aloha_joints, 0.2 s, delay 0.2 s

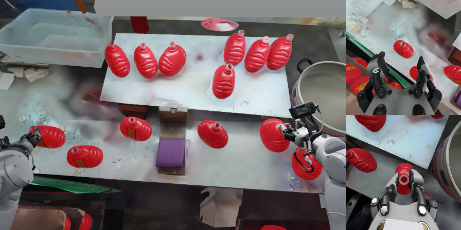R joints -69 -56 97 -96 -49 -20 64, 531 -363 190, 70 25 -67, 33 -94 0, 24. L joints 87 -35 -97 -109 41 43 -56, 462 527 237, 63 39 -67, 53 -85 0, 79. Camera 245 39 923, 40 0 -92, 1 -100 0
[1.515, -0.607, -1.686, -1.903, 0.715, 0.746, -0.970, 0.65, -1.211, -0.979, 1.696, -1.679, -0.860, -0.357, 1.122, 0.20]

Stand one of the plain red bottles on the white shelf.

[1.515, -0.607, -1.686, -1.903, 0.715, 0.746, -0.970, 0.67, -1.123, -0.955, 1.697, -1.742, -0.804, -0.286, 1.266, 0.00]
